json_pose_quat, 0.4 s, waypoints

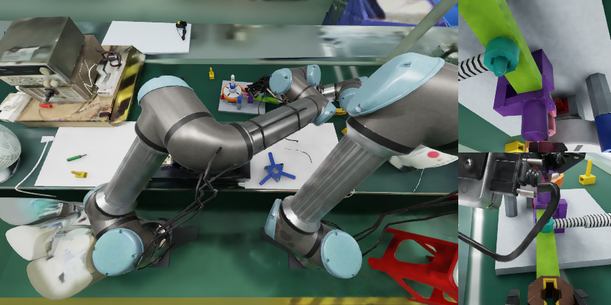R 634 -273 54, 18 82 -55, 98 -21 1, 45. L 677 -89 102, 41 65 -64, -85 53 0, 15. Camera 76 1 753, 38 0 -93, 1 -100 0
{"right": {"position": [0.634, -0.273, 0.054], "rotation": [0.298, -0.682, -0.554, -0.372], "gripper": 0.045}, "left": {"position": [0.677, -0.089, 0.102], "rotation": [0.372, -0.439, 0.792, 0.204], "gripper": 0.015}}

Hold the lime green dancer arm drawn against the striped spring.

{"right": {"position": [0.635, -0.273, 0.054], "rotation": [0.298, -0.682, -0.555, -0.372]}, "left": {"position": [0.677, -0.089, 0.097], "rotation": [0.368, -0.440, 0.794, 0.202], "gripper": 0.000}}
